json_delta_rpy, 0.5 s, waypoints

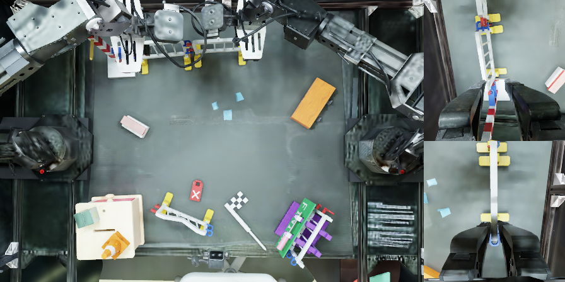R 278 -58 141, 4 24 -97, 100 4 5, 8. L 237 151 242, 16 -18 -97, -99 -1 -16, 21. Camera 8 -8 853, 2 3 -100, 0 -100 -3

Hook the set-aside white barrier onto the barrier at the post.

{"right": {"position": {"x": 2.4, "y": 4.0, "z": 2.8}, "rotation": {"roll": 1.0, "pitch": 2.4, "yaw": 0.2}, "grip": 0.00}, "left": {"position": {"x": 0.0, "y": 0.1, "z": 0.0}, "grip": 0.35}}
